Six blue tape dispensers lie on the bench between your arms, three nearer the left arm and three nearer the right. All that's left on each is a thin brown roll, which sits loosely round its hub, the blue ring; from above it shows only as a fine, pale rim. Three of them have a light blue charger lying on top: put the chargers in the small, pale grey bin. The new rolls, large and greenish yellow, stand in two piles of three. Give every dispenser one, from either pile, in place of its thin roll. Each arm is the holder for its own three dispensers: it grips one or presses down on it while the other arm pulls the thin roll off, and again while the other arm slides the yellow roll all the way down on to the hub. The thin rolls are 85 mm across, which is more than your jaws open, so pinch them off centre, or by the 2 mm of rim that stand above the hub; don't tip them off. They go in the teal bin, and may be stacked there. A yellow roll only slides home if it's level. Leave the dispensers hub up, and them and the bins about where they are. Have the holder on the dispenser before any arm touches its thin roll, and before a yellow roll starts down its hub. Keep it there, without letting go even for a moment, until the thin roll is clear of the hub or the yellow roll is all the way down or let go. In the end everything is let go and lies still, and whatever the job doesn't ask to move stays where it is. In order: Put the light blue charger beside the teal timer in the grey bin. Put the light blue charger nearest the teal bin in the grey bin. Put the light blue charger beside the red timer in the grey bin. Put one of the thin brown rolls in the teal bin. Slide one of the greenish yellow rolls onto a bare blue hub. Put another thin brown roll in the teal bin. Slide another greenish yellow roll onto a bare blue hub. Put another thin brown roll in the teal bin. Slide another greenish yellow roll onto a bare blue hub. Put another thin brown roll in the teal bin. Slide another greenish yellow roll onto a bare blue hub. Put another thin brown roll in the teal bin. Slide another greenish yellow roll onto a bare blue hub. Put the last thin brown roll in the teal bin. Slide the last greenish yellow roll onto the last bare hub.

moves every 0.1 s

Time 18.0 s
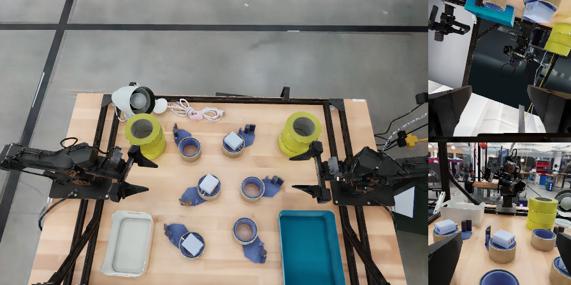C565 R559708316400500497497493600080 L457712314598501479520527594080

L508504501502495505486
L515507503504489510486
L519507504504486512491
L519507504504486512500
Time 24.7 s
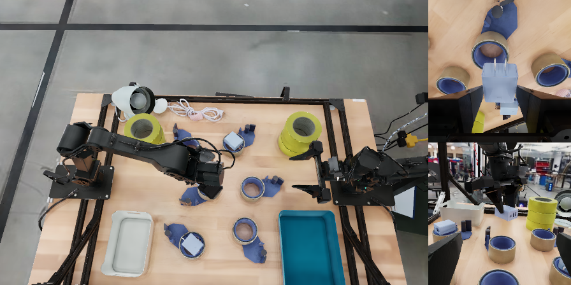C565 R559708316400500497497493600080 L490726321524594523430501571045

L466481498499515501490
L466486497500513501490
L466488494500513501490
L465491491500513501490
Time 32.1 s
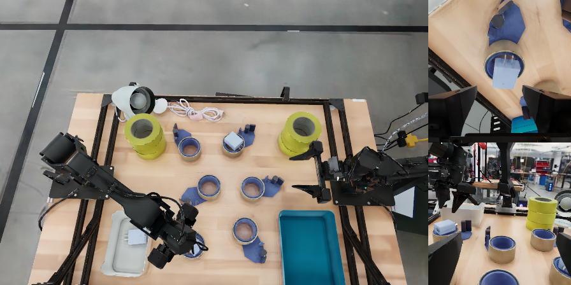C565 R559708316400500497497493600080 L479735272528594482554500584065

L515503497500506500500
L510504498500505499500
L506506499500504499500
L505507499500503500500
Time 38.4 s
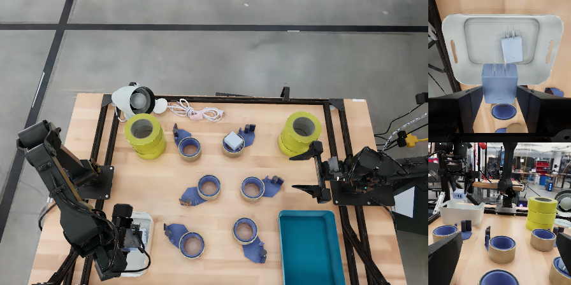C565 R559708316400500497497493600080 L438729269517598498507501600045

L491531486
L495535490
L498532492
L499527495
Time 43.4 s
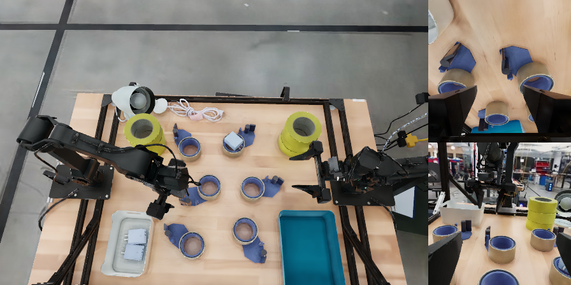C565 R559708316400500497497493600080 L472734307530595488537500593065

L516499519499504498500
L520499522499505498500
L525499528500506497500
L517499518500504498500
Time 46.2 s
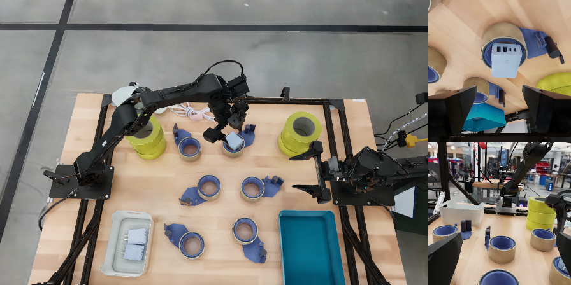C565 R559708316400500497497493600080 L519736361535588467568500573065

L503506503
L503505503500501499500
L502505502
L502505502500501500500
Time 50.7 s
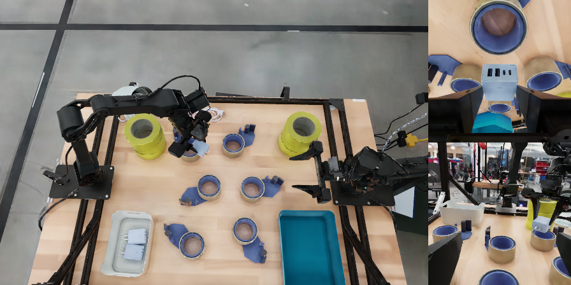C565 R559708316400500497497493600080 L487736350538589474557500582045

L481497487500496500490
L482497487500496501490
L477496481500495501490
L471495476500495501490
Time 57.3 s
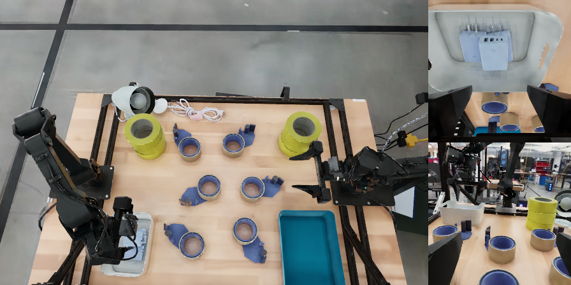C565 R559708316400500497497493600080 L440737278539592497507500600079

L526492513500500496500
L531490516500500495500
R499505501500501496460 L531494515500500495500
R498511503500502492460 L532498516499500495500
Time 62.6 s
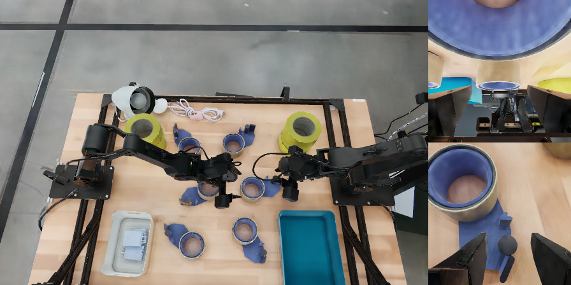C565 R552747326444582513521499598037 L524749320576565495506500600079

R499512500500501501500
R499512500
R500507500
R500506500
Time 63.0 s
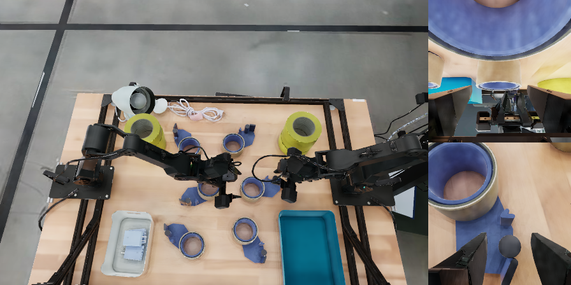C565 R552750326443581513522500598037 L524749320576565495506500600079

R500506500
R500507500
R500506500
R500506500
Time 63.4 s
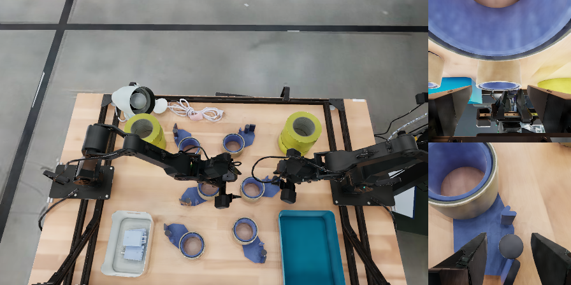C565 R552753326443581513522500598037 L524749320576565495506500600079

R500506500
R500505500
R500503500
hold
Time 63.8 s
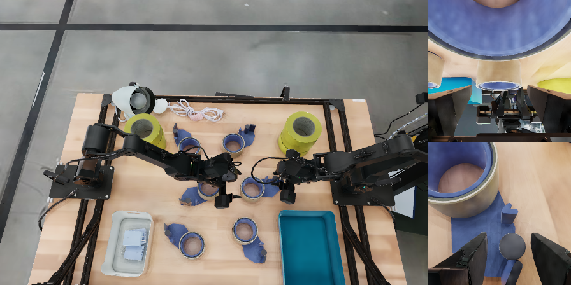C565 R552754326443581513521500598037 L524749320576565495506500600079

hold
R500501500500501500463
R501501501500501500463
R500500500500500500476
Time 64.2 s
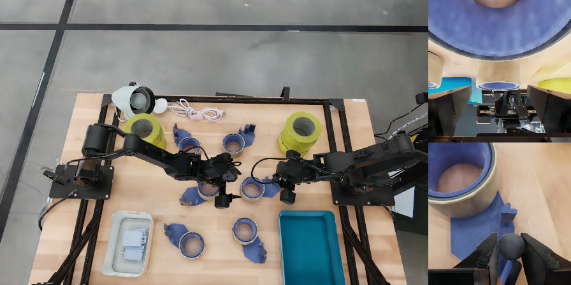C565 R552754326443581513522500597019 L524749320576565495506500600079

R500499500500500500482
R500500500500500500482
R500500500500500500482
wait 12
L506506500500500499500
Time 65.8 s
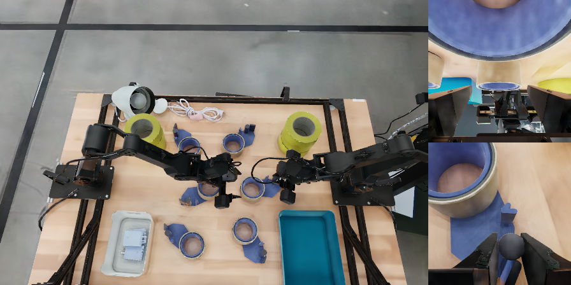C565 R552754326444582513522500598019 L524750320576565495506500600079

L512511499
L515515499
L516514499
L510509499
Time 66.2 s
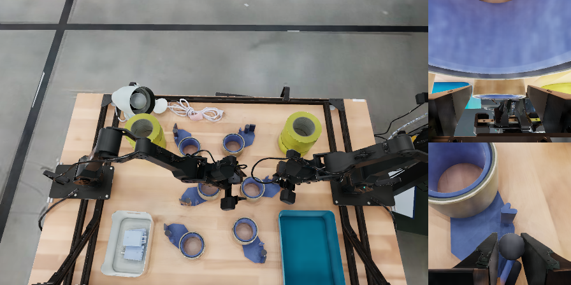C565 R552754326444582513522500598019 L530755319576564495506500600079

L504503500
hold
hold
L500500500500500499460
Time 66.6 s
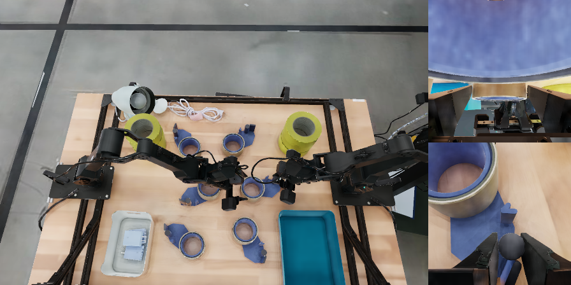C565 R552754326444582513522500598019 L530755319577564495506500600078

L500500500500500499460
L500500500500500500460
L500500500500500500460
L500500500500500500460
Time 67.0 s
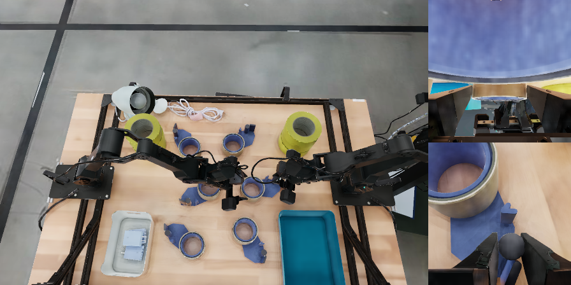C565 R552754326444582513522500598019 L530755319577564495506500600077

L500492501
L500484500
L500478500
L500477500
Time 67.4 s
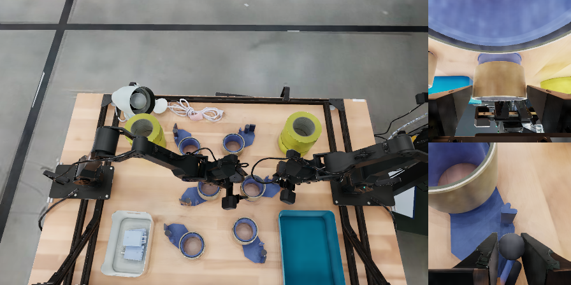C565 R552754326444582513522500598019 L530750319577564495506500600077

L500478500
L500477499
L501477501
L500480500
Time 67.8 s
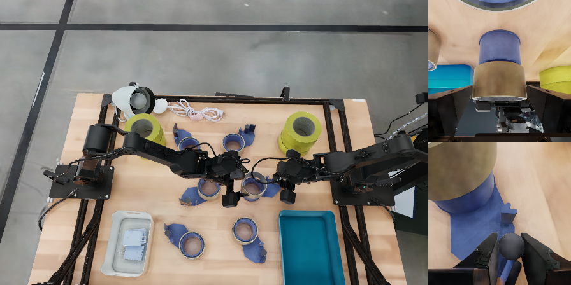C565 R552754326444582513522500598019 L530741319577564495506500600077

L500487500
L500496500
hold
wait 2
R500500501500500500518
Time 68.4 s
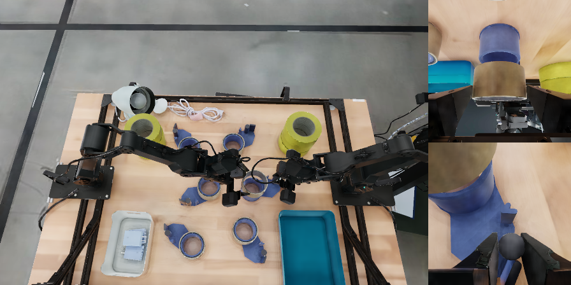C565 R552754326444582513522500598019 L530739319577564495506500600077

R500500500500500500518
R499500500500500500516
hold
hold
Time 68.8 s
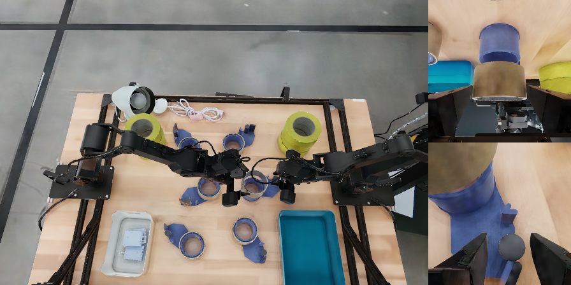C565 R552754326444582513522500598036 L530739319577564495506500600077

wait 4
R500489500
R501479500
R500469499500505501500
R500465499500510502500
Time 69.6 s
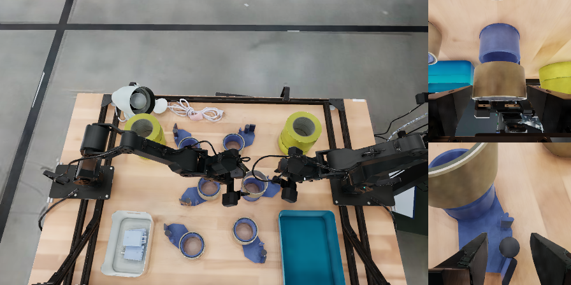C565 R552745326444581515525499597036 L530739319577564495506500600077

R500471499500509502500
R499472498500510503500
R497468496501512503500
R496467494501513503500
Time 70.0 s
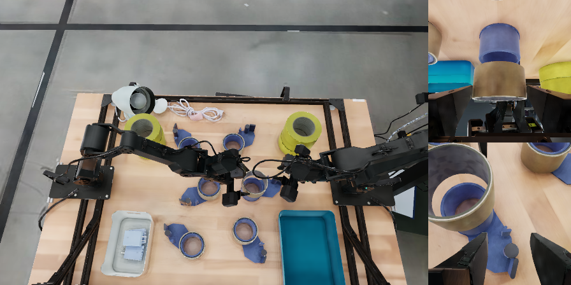C565 R551733325444579525540500592036 L530739319577564495506500600077

R493476490500512502500 L506498492
R490486487500510502500 L511497486
R490490486500508502500 L512496485
R495494492500505501500 L507498491
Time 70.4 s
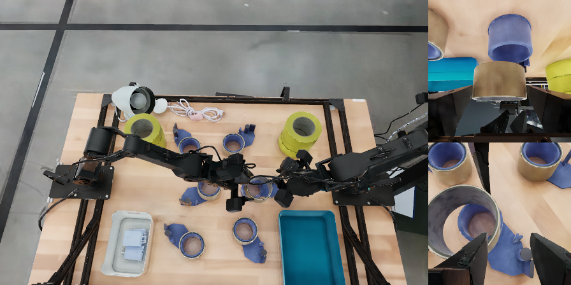C565 R547727320445577532551500586036 L534738314577564495507500600077

R497499495500503500500 L506499494
R497502496500503500500 L507498493
R497502495501502500500 L507498492
R497501497500503501500 L505499495
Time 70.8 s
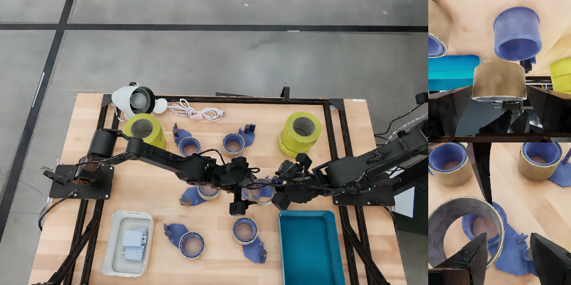C565 R546727319446577535554500584036 L536738311577564495507500600077

R497501498 L504499496
R498501498 L504499497
R499501497500501500500 L504499496
R499501497501502500500 L503499496
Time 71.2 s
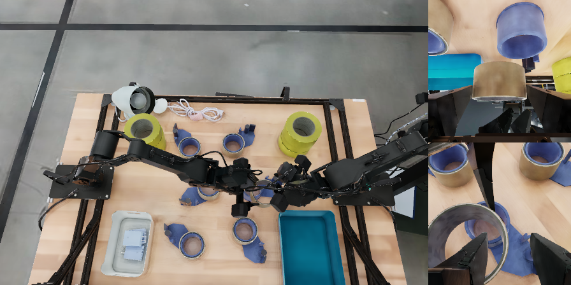C565 R545728318446576536555500583036 L537738310577564495507500600077

R498500498 L503499495
L502499498
hold
hold
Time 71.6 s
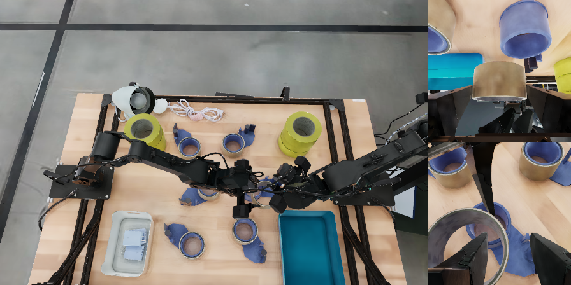C565 R545728317447576537556499583036 L538738309577564495507500600077

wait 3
R500506499499501499500
R500511498
R500512499498501498500
R500506499
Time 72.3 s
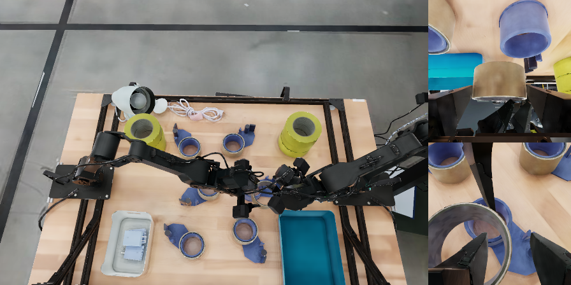C565 R545731317449578536557499582036 L538738309577564495507500600077

R500504500
R500505499
R500507500
R500506500
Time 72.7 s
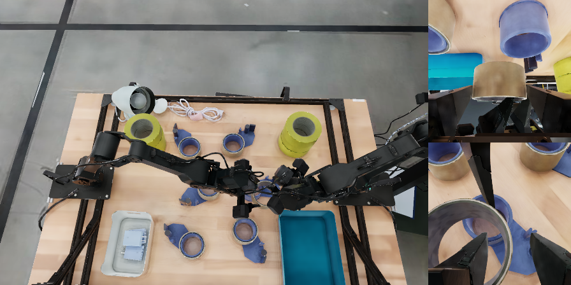C565 R545733317449578536557500582036 L538738309577564495507500600077

R500506500
R500505500
R500504500
hold
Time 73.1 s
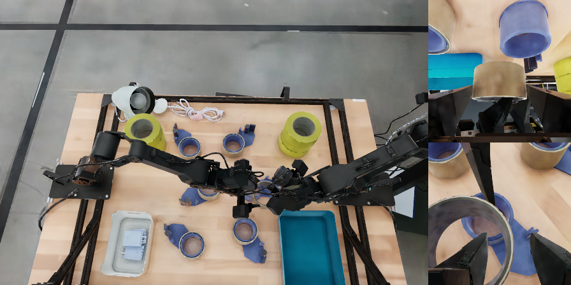C565 R545735317449578536557500582036 L538738309577564495507500600077

hold
R501501499500500500464
R500501500500500500464
R500500500500500500476
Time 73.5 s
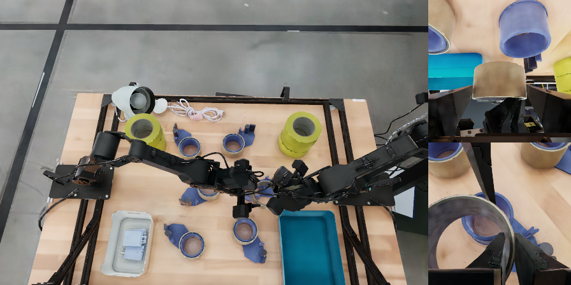C565 R545735317449578536557500582007 L538738309577564495506500600077

R501501500500500500494
R500500499500500500494
R500500500500500500494
hold
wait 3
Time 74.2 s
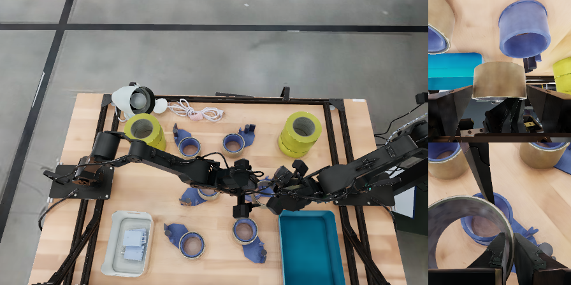C565 R545735317449578536558500582007 L538738309577564495506500600076

L500500500500500501514
hold
hold
hold
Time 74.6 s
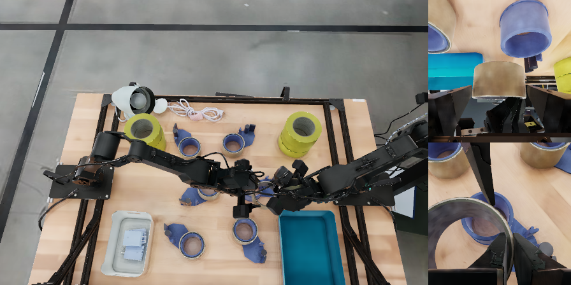C565 R545735317449578536558500582006 L538737309576564495507500600079

hold
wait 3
L492494501
L485487501
L476483503500498501500
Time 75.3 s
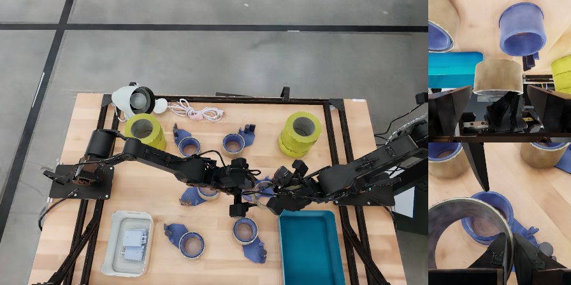C565 R545735317449578536558500582006 L534734310576564495506500600079

L471480505499495501500
L480487504499496501500
R501497493500496500495 L479491509500495502469
R504495485500492500496 L473493514500493503469
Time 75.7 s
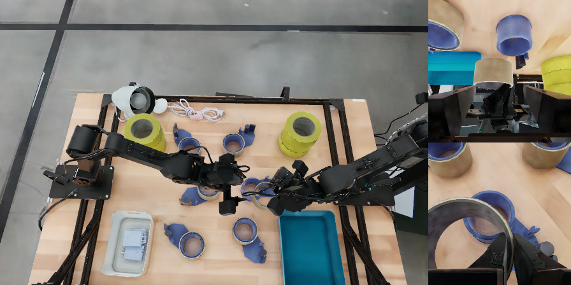C565 R545734316448578534555500584006 L525729312575566500500501600060

R505494481500489500496 L467492517500492503480
R503497489500494500496 L480494511500495502500
R504497486501492500496 L480496512500495502500
R505494480500489500496 L474495516500493502500
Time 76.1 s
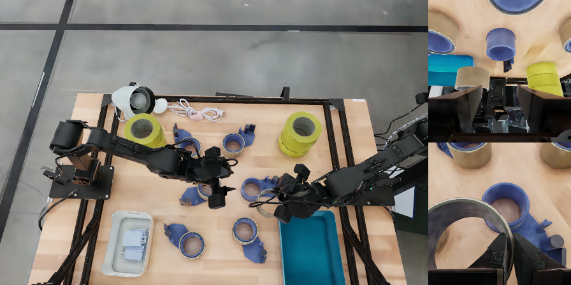C565 R547732309444578528544500590005 L515726317573568506491500600049

R506492475500487500496 L468496519499492503500
R504496485500492500496 L480498512500495502500
R504495484500492500496 L480498512500495502500
R505494480500489500496 L473497516500493502500
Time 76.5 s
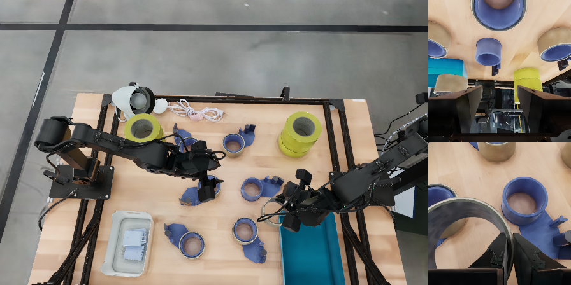C565 R549730301440578520532500595005 L505724323570570512483500599049

R506493474500486500496 L467497520499491503500
R504496484500491500496 L480498513499495502500
R503496485500492501496 L480498513499495502500
R505496480501490500496 L473497516499493502500
